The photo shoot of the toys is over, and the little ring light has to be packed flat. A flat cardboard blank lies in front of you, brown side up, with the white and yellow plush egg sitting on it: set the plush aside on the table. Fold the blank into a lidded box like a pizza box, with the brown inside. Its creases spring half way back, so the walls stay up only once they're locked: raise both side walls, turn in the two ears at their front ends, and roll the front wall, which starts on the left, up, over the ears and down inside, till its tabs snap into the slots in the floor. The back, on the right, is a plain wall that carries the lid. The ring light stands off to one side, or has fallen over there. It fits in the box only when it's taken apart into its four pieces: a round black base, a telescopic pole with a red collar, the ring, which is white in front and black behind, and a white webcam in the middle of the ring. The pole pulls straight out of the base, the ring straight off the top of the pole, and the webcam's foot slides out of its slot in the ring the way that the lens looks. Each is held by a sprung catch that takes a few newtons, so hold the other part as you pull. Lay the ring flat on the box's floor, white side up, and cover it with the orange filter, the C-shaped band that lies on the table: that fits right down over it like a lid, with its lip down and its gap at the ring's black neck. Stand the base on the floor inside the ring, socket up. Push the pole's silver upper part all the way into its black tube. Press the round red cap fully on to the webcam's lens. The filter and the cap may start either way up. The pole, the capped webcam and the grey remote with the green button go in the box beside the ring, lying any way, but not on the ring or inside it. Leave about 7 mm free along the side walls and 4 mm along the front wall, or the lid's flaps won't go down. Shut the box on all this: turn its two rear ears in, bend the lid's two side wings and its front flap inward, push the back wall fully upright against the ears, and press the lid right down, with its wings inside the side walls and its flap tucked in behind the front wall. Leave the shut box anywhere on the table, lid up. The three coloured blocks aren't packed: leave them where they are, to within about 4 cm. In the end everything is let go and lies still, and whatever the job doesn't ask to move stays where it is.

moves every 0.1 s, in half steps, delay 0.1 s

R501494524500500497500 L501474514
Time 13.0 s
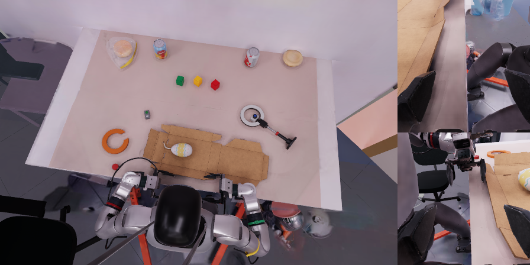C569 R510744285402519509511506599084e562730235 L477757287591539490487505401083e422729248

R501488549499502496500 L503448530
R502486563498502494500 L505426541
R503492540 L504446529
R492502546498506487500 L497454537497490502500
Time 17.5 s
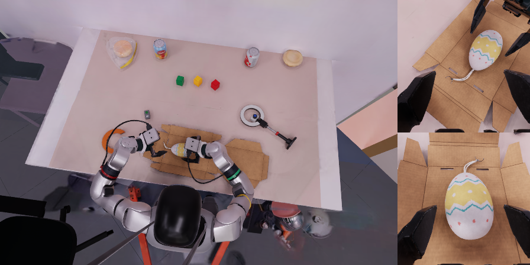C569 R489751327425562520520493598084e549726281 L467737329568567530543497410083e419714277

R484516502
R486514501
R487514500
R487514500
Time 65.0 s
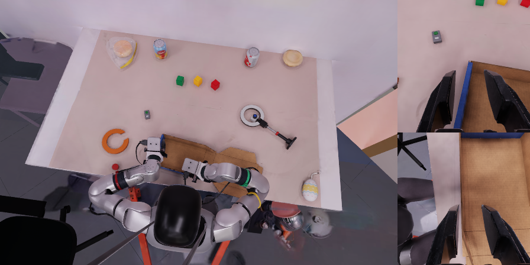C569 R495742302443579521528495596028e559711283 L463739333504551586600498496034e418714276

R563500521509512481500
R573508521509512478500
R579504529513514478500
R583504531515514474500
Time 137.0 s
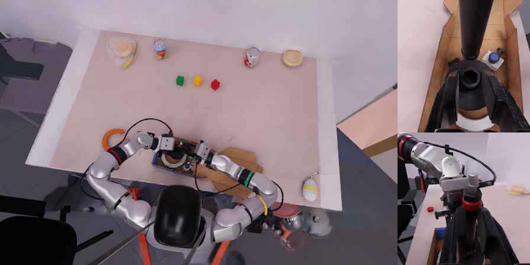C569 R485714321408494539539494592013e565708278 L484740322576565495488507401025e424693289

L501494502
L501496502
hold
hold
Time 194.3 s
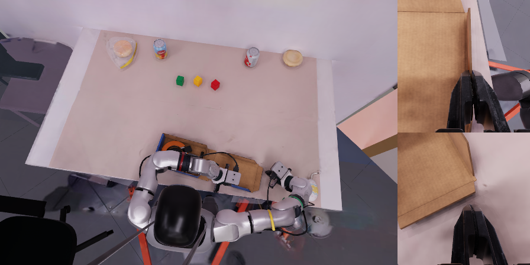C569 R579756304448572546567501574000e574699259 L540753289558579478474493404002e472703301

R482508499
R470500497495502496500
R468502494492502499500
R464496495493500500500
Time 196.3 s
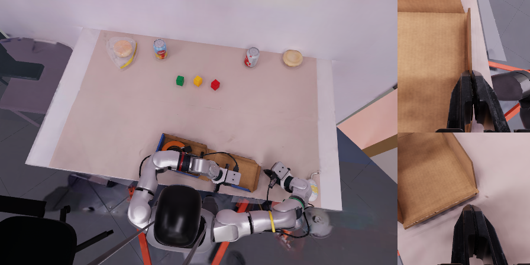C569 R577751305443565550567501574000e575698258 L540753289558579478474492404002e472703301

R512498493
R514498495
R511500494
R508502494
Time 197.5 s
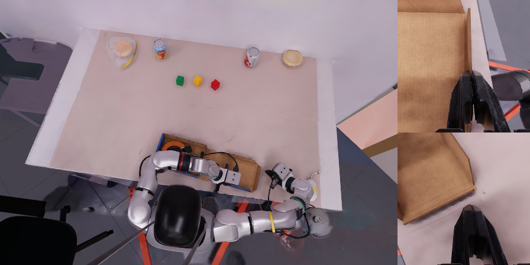C569 R579751304444565551568501573000e575698258 L540753289558579478474492404002e472703301

L489450506490500460498
L493440515494498455498
L497434512497500452498
L494432512499500451498
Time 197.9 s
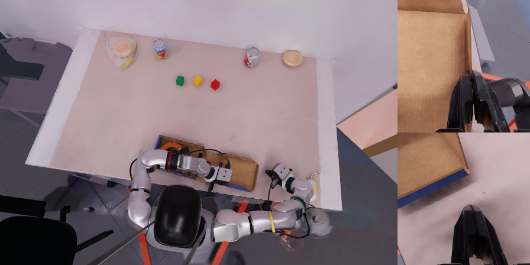C569 R579751304444565551568501573000e575698258 L536748289571564471473488405002e460707302

R480496503507494510500 L500450510502500466498
R462492506514490519500 L506466511506500481498
R451486511521486525500 L510478510507500490498
R447482516525486527500 L512478509507500490498
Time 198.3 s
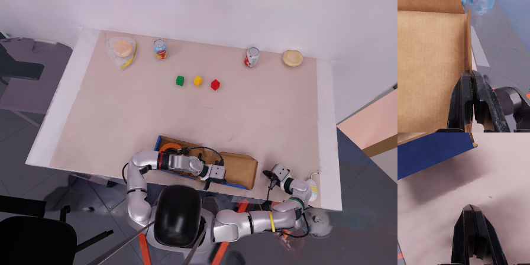C569 R576751304440562551566503575000e575699258 L534744289579553470472488405002e453709302

R465484513517490517500 L511478512507498490498
R472484513516492515500e500518490 L511480512508498491498
R471486511515492514500e499520488 L508484511507498492498
R468484514516492515500 L504490509505498496498
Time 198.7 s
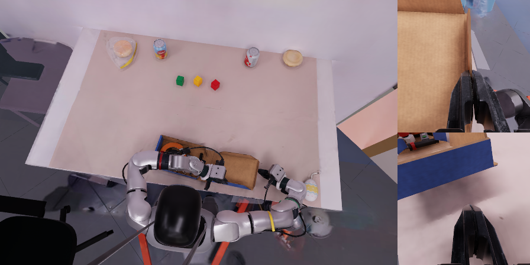C569 R569749305430548553561503579000e574703258 L535742289580551470471490405002e453709302

R477480517514494509500 L502494506
R480486510510494507500 L501498504
R480490507509494508500
R479490505510494510500
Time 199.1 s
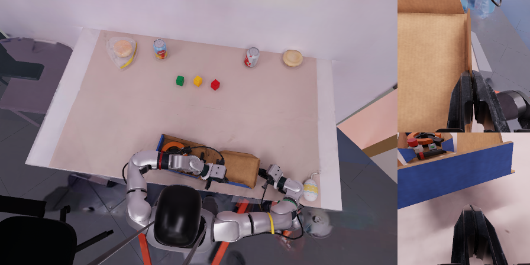C569 R565748306425539553558502581000e574706257 L535741290581550471471492404002e453709302

R479492505510494510500
R485490506510496507500e498518491
R485492506509496508500e497518490
R490490507508496504500
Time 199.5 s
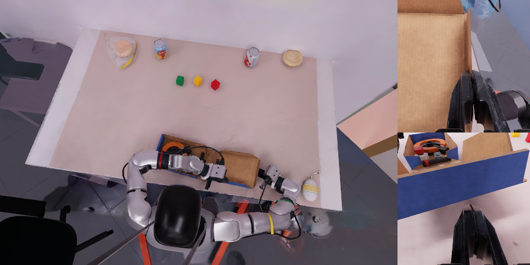C569 R562748306421533552556503583000e574708257 L535741290582550472471492404002e453709302

R494486512507496502500
R498492504
R497496502
R497494502
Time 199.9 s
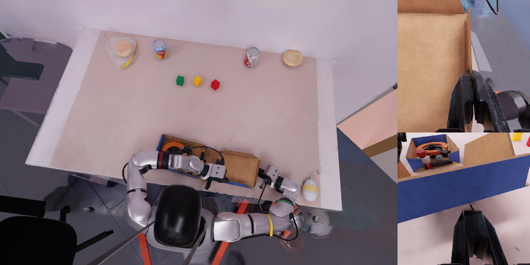C569 R561747307420530552555502583000e573710256 L535741290582550472471492404002e453709302

R497496502
R497496502
R500496503
hold
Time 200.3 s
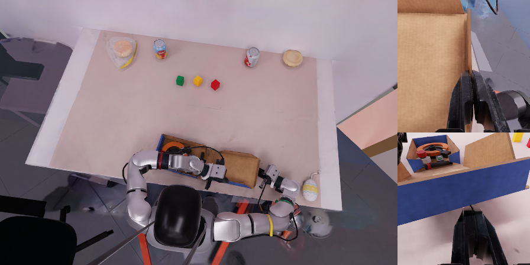C569 R561747307420530552555502584000e573710256 L535741290582550472471492404002e453709302

hold
hold
hold
L500500500500500500523
L500500500500500500523
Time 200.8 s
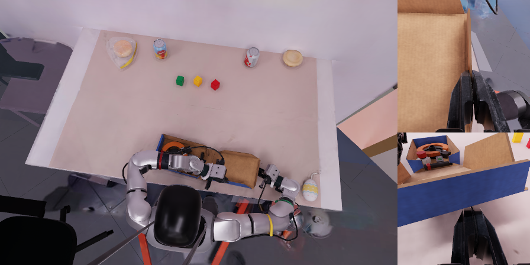C569 R561747307420530552554501584000e573710256 L535741290582550472471492404002e453709302

L500502500500500500516
hold
hold
hold
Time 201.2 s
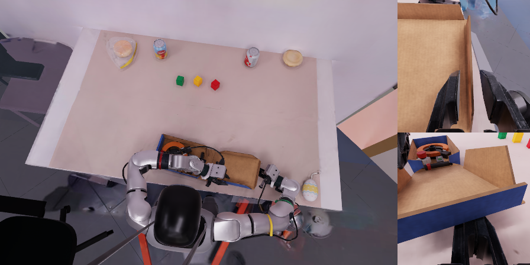C569 R561747307420530552554502584000e573710256 L535741290582550472471493404024e453708302

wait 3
L481478504
L461456511
L465454503
L458470506498500501500
L445486516498496504500
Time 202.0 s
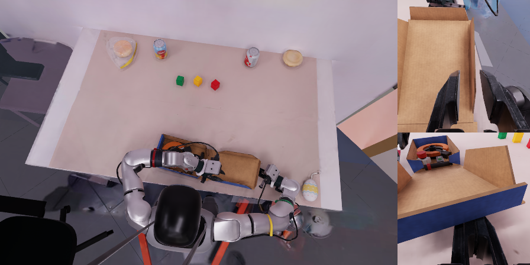C569 R561747307420530552554502584000e573710256 L530736293582551474473494404024e447704301

L439490522498492504500
L439496522498492504495
L437500522498492504495
L433502527499490506500
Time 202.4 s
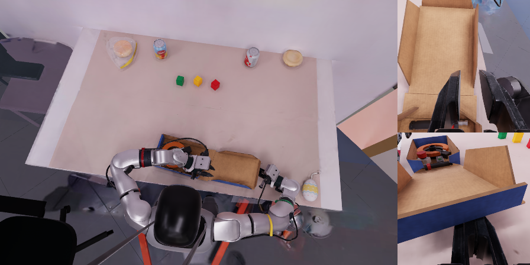C569 R561747307420530552554502584000e573710256 L520735298581554478478493403022e439702299

R491478504500494500500 L431504531502490506500
R480456507501488502500e507474492 L431504528502490506500
R472442509502484503500e508466491 L431506531502488506500
R464442512502484506500 L432506533502488506493
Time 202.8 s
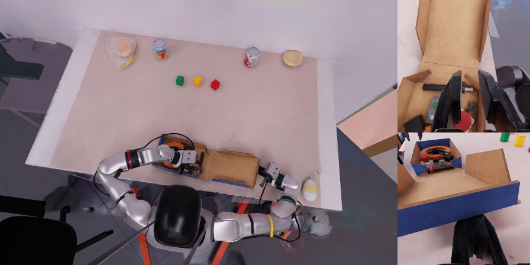C569 R560743308418530549552501585000e574707256 L507736304581557485486492401019e429699294

R462440513501484504500 L432506533501490504493
R464442512501484504500 L430506537502488506500
R454452512501488504500 L429506538502488506500
R448456514501494504500 L427506539502488506500
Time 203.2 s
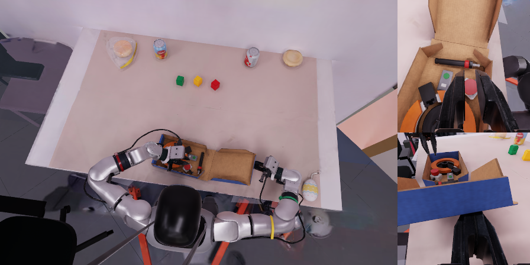C569 R554732310413528541543501590000e575700255 L493738310579561491494493400013e422696287

R442460513500494503500 L427508539500486507500
R439462515 L426510537500486507495
R436466515 L424510539500486507495e485504476
R438468514 L423512540500486507500
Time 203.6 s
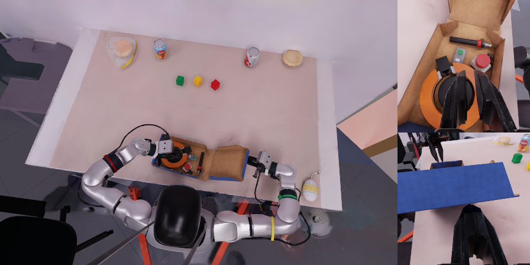C569 R546725313412528539541501591000e575695255 L481739316577564498502493400008e419695283

R432476513500500500500 L423502544505486506500
R430484512 L423498547506484508500
R427490509499502498500 L422504543503484508500
R426492507499502498500 L421506541503484508500
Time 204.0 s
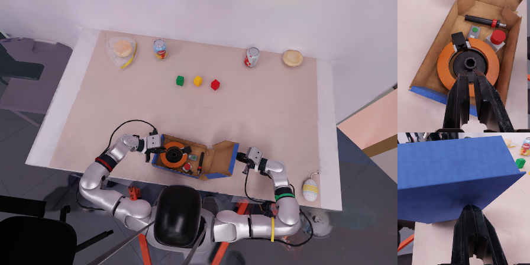C569 R536721315413529541543501590000e575691254 L468741323574567504510495401007e418696280

R423496507499502496500 L419508542503484508500
R425498506499502496500 L419508542503484508500
R418500503498504494500 L445524526501488504493
R411504501495504494500 L467538509500490503493
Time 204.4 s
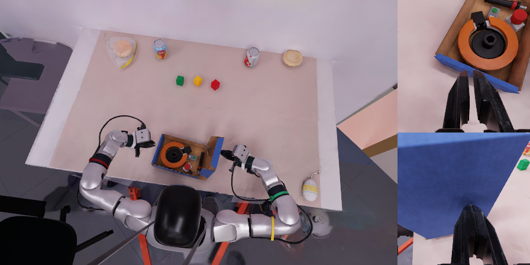C569 R524721317416532543546501589000e575691256 L456742329571570511518497402003e418697280

R424502499495502494500 L483536500500494503500
R426506497496502491500 L495544494
R422508498493504488500 L504554489
R426508495493500490500 L508550487
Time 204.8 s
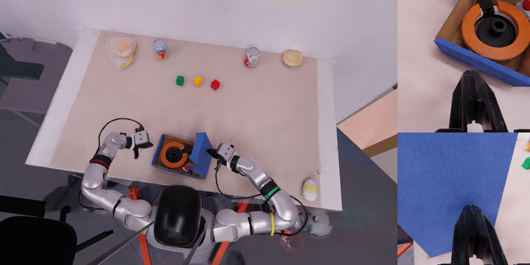C569 R513722318419537545549500587000e574693259 L454748330570571513521497402000e418699280

R432516496492500489500 L504526492
R436518500493500488500 L498510497
R434518499492500486500 L498504497
R461516494493500490500 L494504499
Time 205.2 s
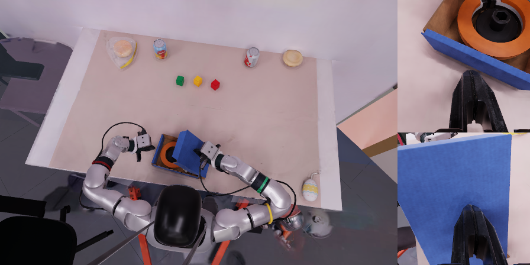C569 R499724319423545545550500587000e571697270 L455754328569571513521498402000e418702280

R469518495492498493500 L494504499
R473516500495498494500 L496504498
R466514501495496494500 L496502498
R474512502498500494500 L496502498
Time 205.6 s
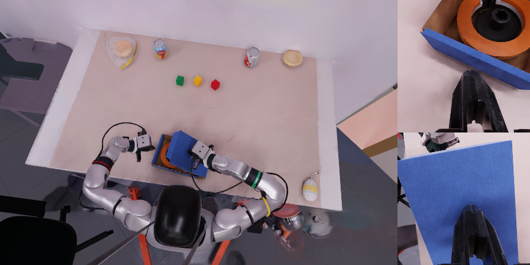C569 R494727319425551542550501587000e567698276 L455754328569571513521498402000e418702280

R476510501498498497500 L496502501
R478508501498498497500
R478506501
R477506499499498496500
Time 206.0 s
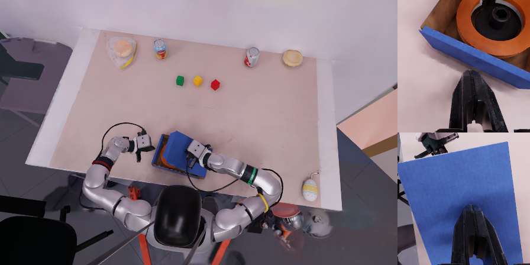C569 R491730320427555542550501586000e565699280 L455755328569571513521497402000e418702280

R479504498
R483500497
R488498497
R489496496
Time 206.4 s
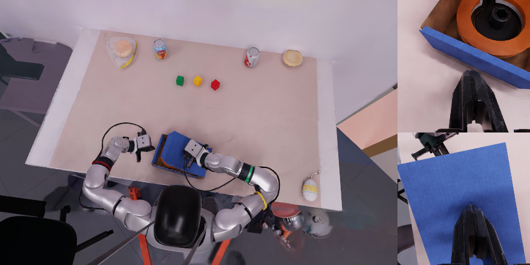C569 R489731320429557542551500586000e563700282 L455755328569571513521497402000e418702280

R489494496
R488494497
R488494497
R493494498
R496494498
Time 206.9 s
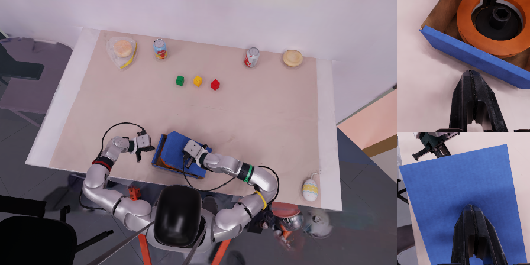C569 R489731320429557541550500586000e562700282 L455755328569571513521497402000e418702280

R497496500
R497496500
R498496501
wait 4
R488522504493500490500 L509496498
R478540507491500484500 L515494497
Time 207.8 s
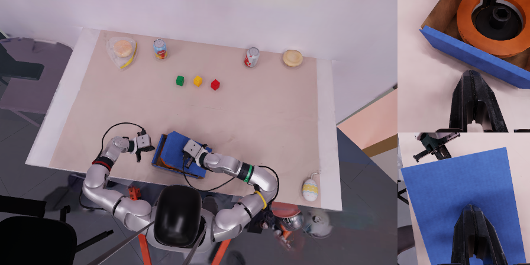C569 R488731320428556541550500587000e562700283 L455755328569571513522497402000e418701280

R482544506490500483500 L516494495
R496548508490504483500 L513496498
R496542505490504483500 L507496500
R494540502489502486500 L504498499
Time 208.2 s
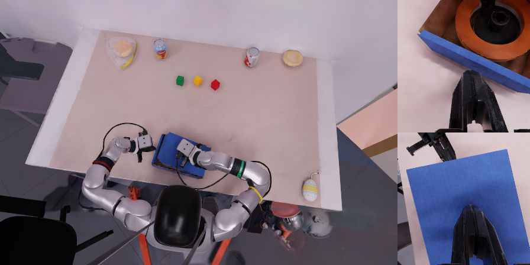C569 R484736321433564538549500587000e556701288 L456754328569572513522497402000e418701280

R500528503492502489500 L504498499
R502524503493502490500 L503498500
R501522502494502489500
R498524501494500489500
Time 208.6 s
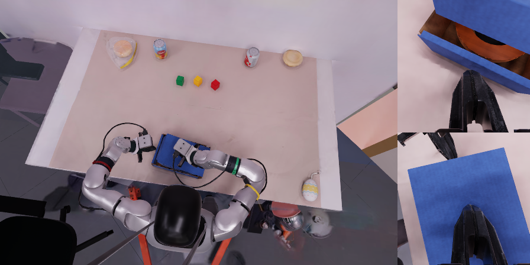C569 R483740321437569535549500587000e553701290 L456754328569572513522497402000e418701280

R500522500494500489500
R500522500494502492500
R500520500494502492500e486512505
R503514500496502495500
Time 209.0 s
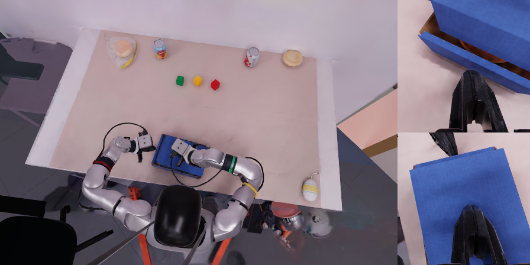C569 R481744321441573533549500587000e550701292 L456754328569571513522497402000e418701280

R504508502
R505502504
R504502505
R504502502
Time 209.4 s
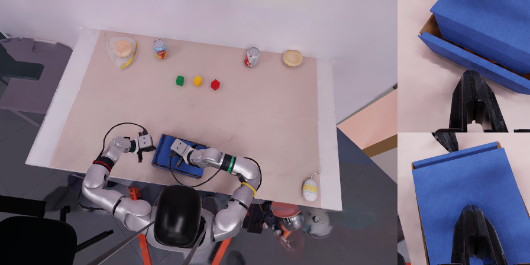C569 R481745321442575532549501587000e549703292 L456754328569571513522497402000e418701280

R504502502
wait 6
R527488493498500497500
R552476486498500494500
R559470476495496494500
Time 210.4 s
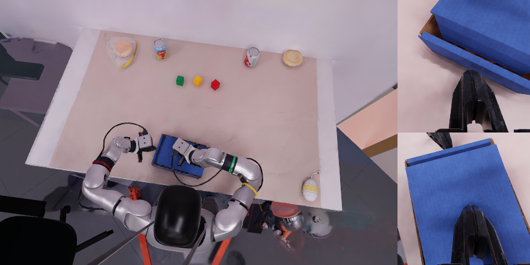C569 R486744322444575534552499586000e551702291 L456754328569571513522497402000e418701280

R556478468496492498500
R563488468496494501500
R569494472
R563496471
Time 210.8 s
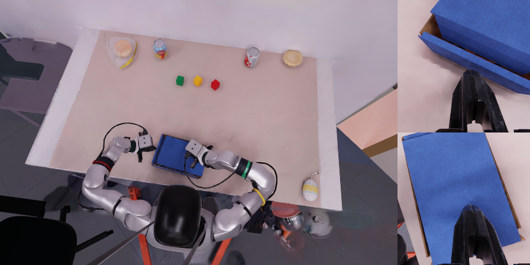C569 R499741319446578532552500586000e561697283 L456754328569571513522497402000e418701280

R565494474
R568496474
R561510478
R549524479502494503500
